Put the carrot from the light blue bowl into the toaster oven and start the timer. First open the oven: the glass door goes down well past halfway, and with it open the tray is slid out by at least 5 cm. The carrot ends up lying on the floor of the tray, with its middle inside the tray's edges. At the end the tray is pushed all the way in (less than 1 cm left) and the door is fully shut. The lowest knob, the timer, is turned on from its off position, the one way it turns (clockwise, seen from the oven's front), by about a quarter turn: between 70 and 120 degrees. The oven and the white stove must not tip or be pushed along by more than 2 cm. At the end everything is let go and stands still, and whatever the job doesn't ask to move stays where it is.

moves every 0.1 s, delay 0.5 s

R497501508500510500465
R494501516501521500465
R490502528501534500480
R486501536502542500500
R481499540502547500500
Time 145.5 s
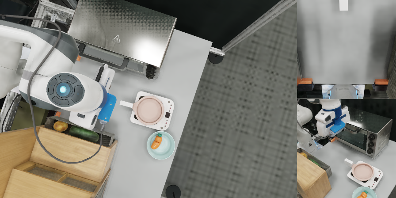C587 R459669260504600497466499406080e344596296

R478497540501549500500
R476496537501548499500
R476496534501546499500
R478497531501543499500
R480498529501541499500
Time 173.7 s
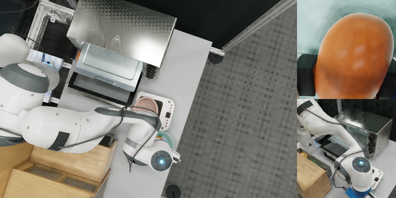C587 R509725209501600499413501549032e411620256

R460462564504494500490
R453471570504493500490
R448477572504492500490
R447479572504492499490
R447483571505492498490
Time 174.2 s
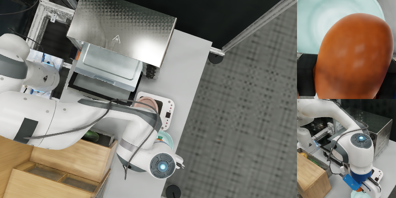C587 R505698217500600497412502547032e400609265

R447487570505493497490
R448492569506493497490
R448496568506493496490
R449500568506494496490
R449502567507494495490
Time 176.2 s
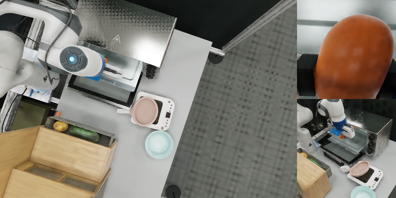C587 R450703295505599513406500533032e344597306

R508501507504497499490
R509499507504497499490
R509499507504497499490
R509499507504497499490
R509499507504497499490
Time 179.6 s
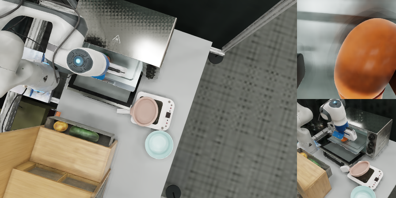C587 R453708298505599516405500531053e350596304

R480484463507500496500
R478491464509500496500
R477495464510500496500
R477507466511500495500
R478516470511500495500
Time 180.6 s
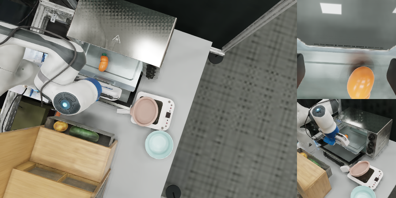C587 R447704275512593535405501531053e349596300

R505508521
R504502519
R504500517
R503499517
R503499517
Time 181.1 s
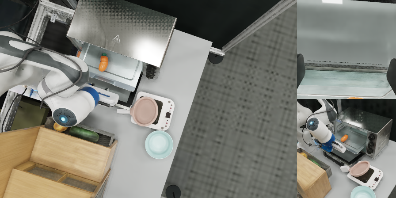C587 R446713276513590541405500531053e354595296

R506499525
R508499532
R511499541
R512500544
R509500535
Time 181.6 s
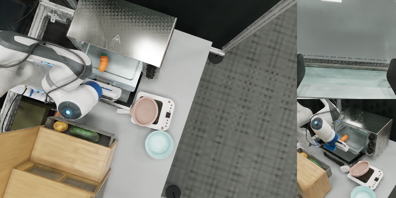C587 R448714281513590541404500529053e355595296

R508500531
R507501527
R506501524
R505501522
R504501520
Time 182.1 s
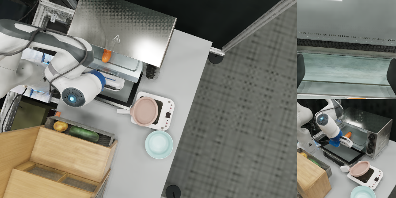C587 R452713294513591540404501529053e355595297

R503501515
R502501515
R502501515
R502501515
R503501515
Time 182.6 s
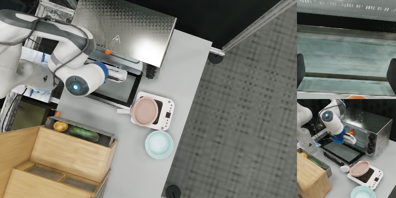C587 R454713299513590540404501529053e356595297

R503501516
R503501515e503500504
R502501513e502500504
R500501509
R499501505
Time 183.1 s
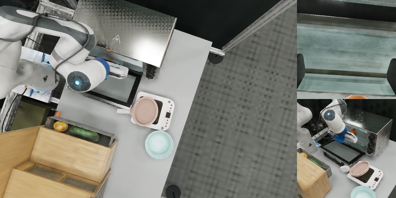C587 R455713302513590540404501529053e357595297

R499501504
R499501504
R499501504
R499501504
R499501504
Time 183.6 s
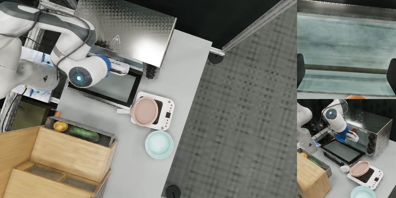C587 R456713305513591540404501529053e358595298

R499501504
R499501504
R495496492500500500491
R491491481500500500491
R487487467499500500500
R483482455497499500500
R479478448496499500500
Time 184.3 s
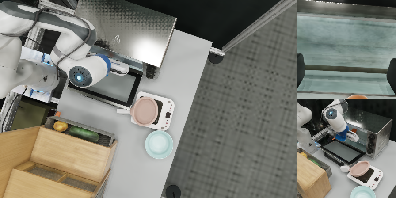C587 R456713306513591540405500531051e358595298

R476478447493498500500
R474480447491498500500
R472484448489498501500
R475488460491498501500
R474489460490499501500
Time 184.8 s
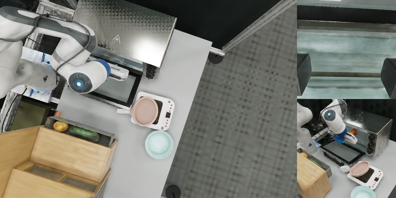C587 R454712297511591540405497532045e356595298

R473490458489499502500
R472489453488499502500
R475489462490500502500
R476489466491500502500
R477490470492499502500
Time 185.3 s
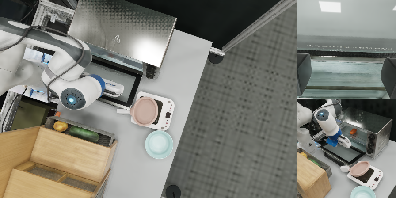C587 R449708280509595531405499532045e352595301

R478490471492499502500
R479490473493500501500
R481490479494500501500
R482490482494499501500
R483490484494499501500
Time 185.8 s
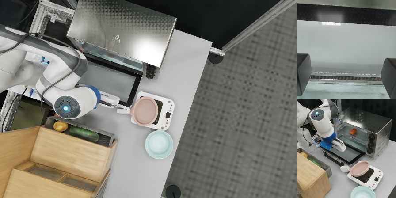C587 R445707267506598521405499531045e351596303

R484490485495499500500
R484491485495499500500
R484491485495499500500
R484491484495499500500
R485491486495499500500
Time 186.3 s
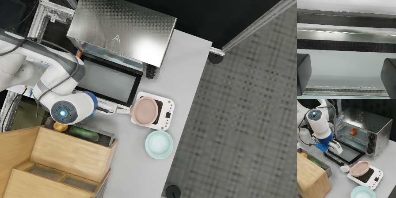C587 R442707261504599516405499531045e351596304

R487491489496499500500
R488491492496499500500
R488491493497499500500
R489491493497499500500
R489491493497499500500
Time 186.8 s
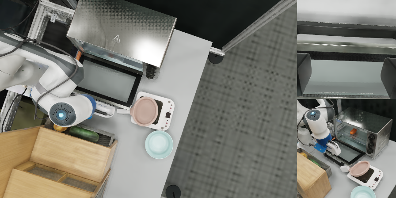C587 R441706257503599513405499532045e351596304

R489491493497499500500
R489491493497499500500
R489491493497499500500
R490492495
R492494498
R494498500
R496501501
R498502501e500501505
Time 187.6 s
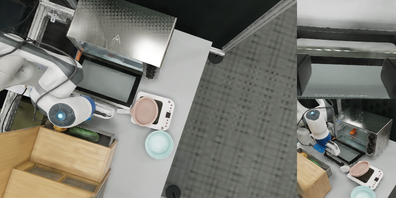C587 R440705255502599511405499531045e350596305

R500502501e503500503
R501502500
R502503501
R502503502
R502503502
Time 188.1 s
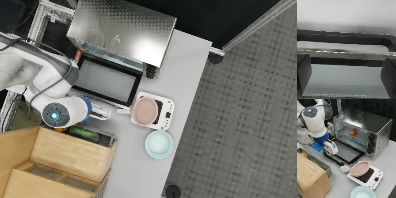C587 R438704255503599510405500531045e347597307

R502503502
R502502502
R502502502
R502502502
R502502501
R502502501
R502502501
R502513501
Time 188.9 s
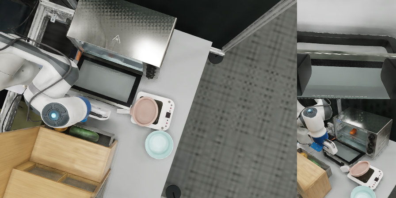C587 R437704255503600509405499532045e347597308

R502525501
R503536501
R505544500503499498500
R507549500504499499500
R508551500504499500500
R511545504507499499500
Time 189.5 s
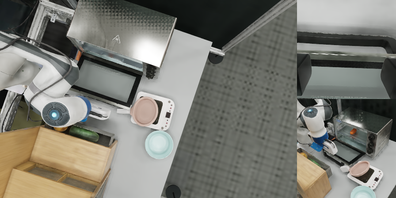C587 R436706255502600508405500532045e349597307

R512539508509499498500
R514529512511499497500
R514520514511499497500
R514511513511500497500
R514505512510500497500
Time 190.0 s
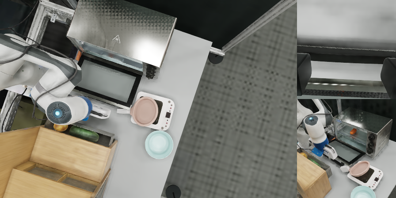C587 R435719255504599510405501531045e356595301

R513498510509500498500
R512493509507500498500
R511489508506500498500
R511485510506500498500
R511481512506500498500
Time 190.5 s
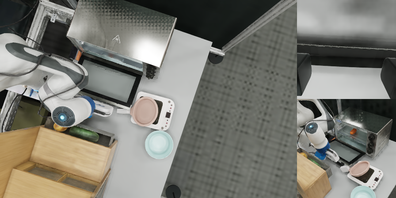C587 R437724260507598520405501531045e361594296

R511477514506500498500
R512474516506500497500
R512472518506500497500
R513466524506500497500
R515460529507501497500
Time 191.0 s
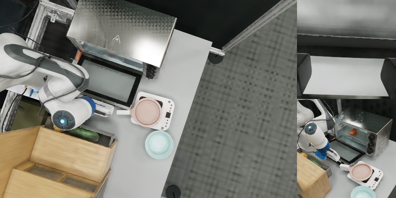C587 R438721261507596526405499531045e359594297

R516456536507501497500
R517455540506501498500
R517458543504502499500
R517461544
R518465546500502500500
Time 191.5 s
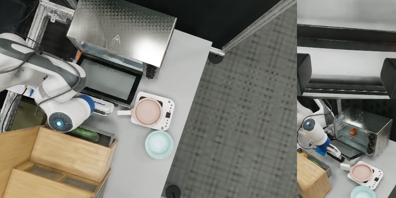C587 R440710266509594532404500530045e351596302

R518468547498502500500e481509515
R518472547497502501500e485508514
R518475547496502502500
R514483535498502502500
R514486532497502502500
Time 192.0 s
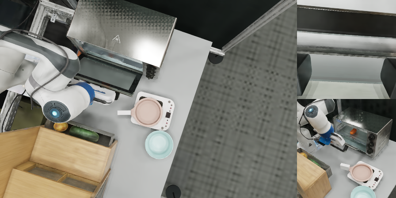C587 R445696279510594533404500529045e341599308

R513490528497502502500
R513491526497502502500
R512492525497502502500
R511493521497502501500
R509495518497502501500
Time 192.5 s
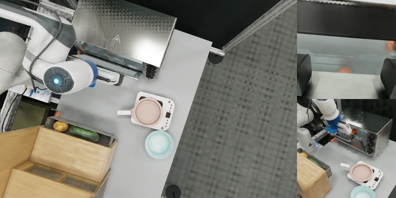C587 R449689293508596526404500529045e336602313

R508496514
R508497512
R508497511
R507497509499502501500
R508498510
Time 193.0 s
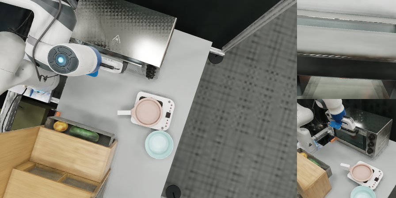C587 R451687300507597522404500529045e336602314

R509498512
R509498511
R509497509
R508498507
R508498506
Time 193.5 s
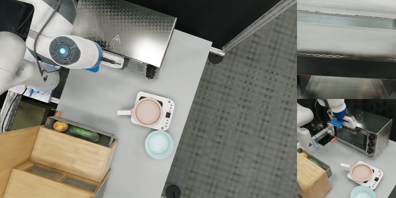C587 R452687303507598521405500530045e336602315

R508498506
R508498506
R508498506
R507499505
R506500504
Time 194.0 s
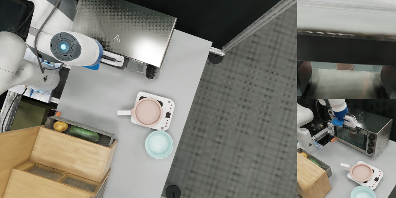C587 R452687304506598520405500530045e336602315

R506500504
R506500504
R506489501
R506478499
R505467496
R503460493501499501500
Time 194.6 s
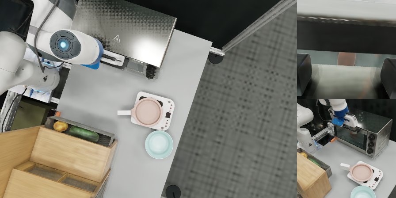C587 R453686304507598519405501531045e336602315

R506467474497500502500
R509476455494500503500
R515489437492500505500
R521498427491499506500
R532511428493496506491
R543520431496492505491
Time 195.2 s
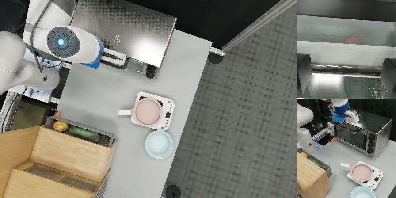C587 R456676303507598519405501531045e337602314

R552529438498489504500
R557535443500487504500
R560537447500486504500
R561537448500486503500
R560536450500486503500
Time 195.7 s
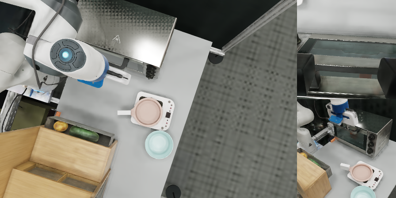C587 R463673279505600504405504532037e348599310

R558534451501486502500
R548535459501488502500
R539536467501490502500
R524534479501492501500
R512531488501494501500
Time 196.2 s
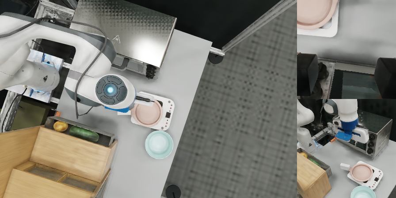C587 R485687258501600499402502518037e374596291

R504520492501495501500
R499509494500496501500
R498502495500497500500
R498499495500497500500
R498500495500497500500
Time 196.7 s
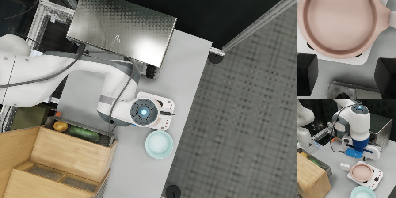C587 R497699249500600500401500511037e389600278

R497500495500497500500
R497500495500497500500
R497501495500497500500
R496501495500497500500
R496501495500497501500
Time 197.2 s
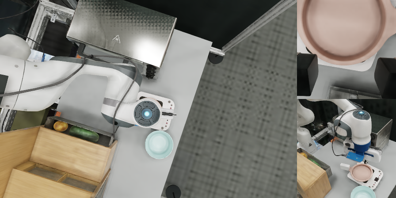C587 R497701249500600500401500510037e391601275

R496501495500497501500
R496501495500497501500
R496501495500497501500
R496501495500497501500
R496501496500497501500
R496501497
R497501498
R497501499
R497501499
R497501499
R497501499
R498501499
R498500500
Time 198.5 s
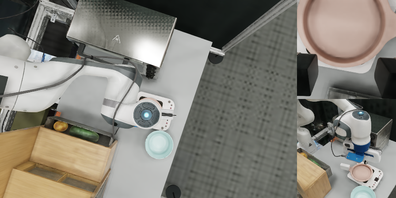C587 R497701248500600500400500508037e391601275

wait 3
R500512501
R501524501
R503537501
R505545501
R506537501
R506533501501503498500
R506528502500503498500
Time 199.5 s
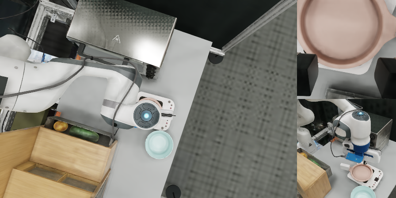C587 R496703248499600499400499507037e392602274

R505519503499503498500
R504517504499503499500
R504516504499504499500
R503512504499504499500
R503513503499504499500
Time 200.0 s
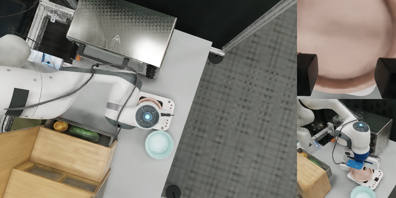C587 R496715247499600501400499505037e396605270

R503513503499503498500
R503513503499503498500
R503511504499503498500
R503508504499504499500
R503505504499504499540
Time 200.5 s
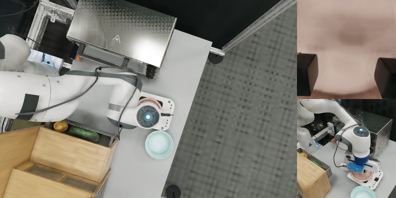C587 R497720247498600501400498505037e399607268

R503503504499504499540
R503503503498503499528
R503503503498503499509
R503503503499504499500
R503503503499504499500
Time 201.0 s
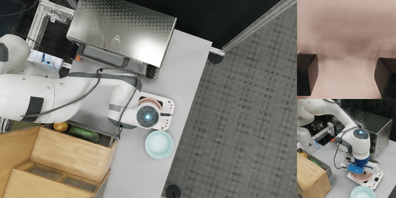C587 R497723247499600501400499505051e400607267

R503503503499504499500
R503503503499504499500
R504503505499510499500
R505503507499516499500
R506502508499521499500
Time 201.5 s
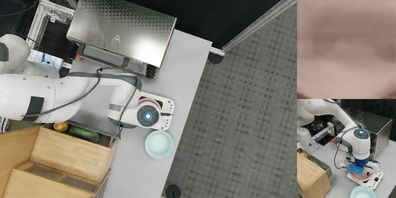C587 R497723247498600501400498505079e400607268

R507502509499524498500
R507501509499523498500
R507501508500522498500
R506501506500516498500
R505500505500511498500
R505500504501507498500
R504500504501506499500
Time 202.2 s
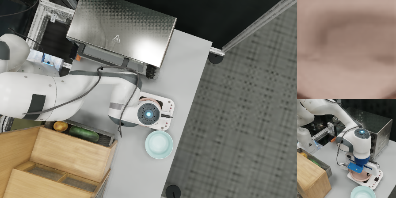C587 R497723249498600500403498525079e401608268

R504500504501505499500
R504500505501505499500
R505500505501505499500
R505500505501505499500
R505500505501505498500
